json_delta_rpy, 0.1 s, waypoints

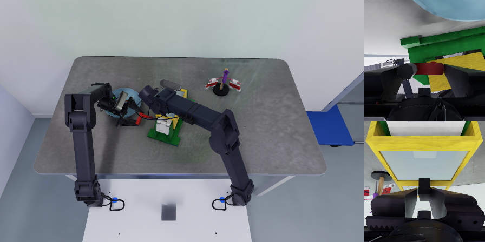R 408 -11 168, 69 -24 -69, 33 94 0, 16. L 364 150 79, -25 -89 -38, 92 -34 18, 64. Camera -166 -34 928, 52 -2 -85, -1 -100 2

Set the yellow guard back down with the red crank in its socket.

{"right": {"position": {"x": -0.3, "y": 0.1, "z": -0.7}, "rotation": {"roll": -0.1, "pitch": 0.3, "yaw": 0.1}, "grip": 0.01}, "left": {"position": {"x": -0.9, "y": -7.3, "z": 2.2}, "rotation": {"roll": -0.3, "pitch": -1.0, "yaw": 0.2}, "grip": 0.61}}
